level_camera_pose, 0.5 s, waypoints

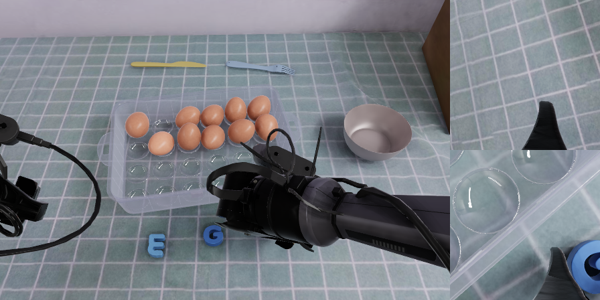R 67 527 266, 22 91 36, 84 1 -54, 46. L -283 399 250, -9 82 57, 94 26 -22, 51. Camera 543, -1 79 61, 100 2 0
R517632317522591536584501446046 L429600313491582557594526478051

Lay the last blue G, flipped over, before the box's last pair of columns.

R529611316496595531567525430046 L429600313490582557594526479052
